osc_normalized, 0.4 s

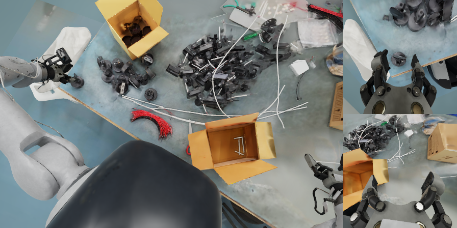R 460 -451 329, 75 30 -59, 39 -92 2, 121. L 257 618 108, 51 -20 -84, -39 -92 -2, 60. Camera 194 7 1017, 16 10 -98, 53 -85 0

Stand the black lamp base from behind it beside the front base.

[0.000, 0.000, 0.000, 0.000, 0.000, 0.000, -1.00, 0.355, -0.499, -0.059, -0.024, -0.112, 0.521, -0.03]
